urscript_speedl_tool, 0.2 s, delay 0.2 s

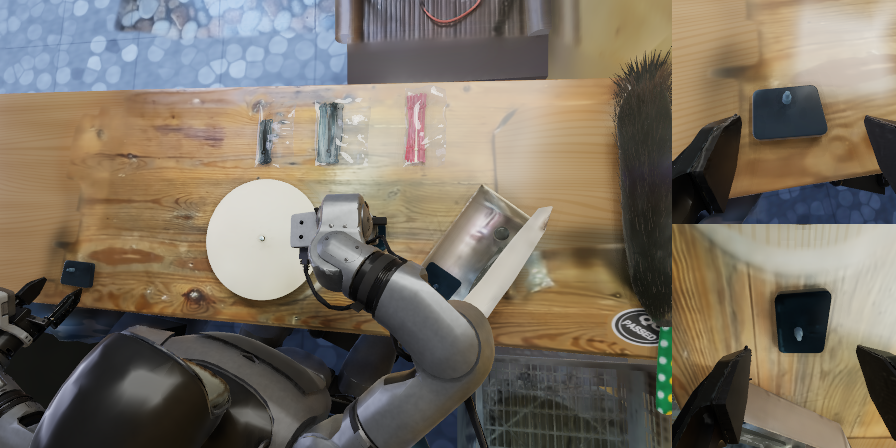R -81 643 65, 0 100 -1, 0 1 100, 69. L -631 658 -16, 20 64 74, 97 -4 -22, 79. Camera 708, -18 97 13, 98 19 0

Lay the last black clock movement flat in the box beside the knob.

speedl(in_tool([0.002, 0.002, 0.006, 0.00, 0.00, 0.00]), a=5) # right
rq_move(32) # right
speedl(in_tool([-0.003, -0.006, -0.002, 0.04, -0.02, 0.02]), a=5) # left
rq_move(0) # left
